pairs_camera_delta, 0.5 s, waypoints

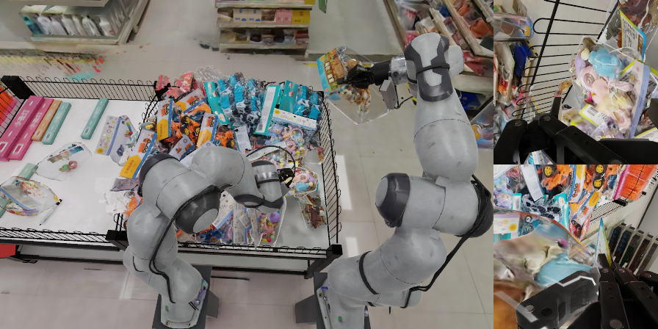R 343 -301 984, -79 1 62, -60 -28 -75, 0. L 180 78 1204, 68 4 73, -56 68 48, 88. Camera 1343, -1 -51 -86

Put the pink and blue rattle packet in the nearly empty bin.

R: position x=+0 y=+0 z=+0 rotation rx=-0.1 ry=+0.7 rz=-0.3 grip=-1 | L: position x=-8 y=+38 z=+25 rotation rx=-1.7 ry=-5.6 rz=-0.5 grip=-1
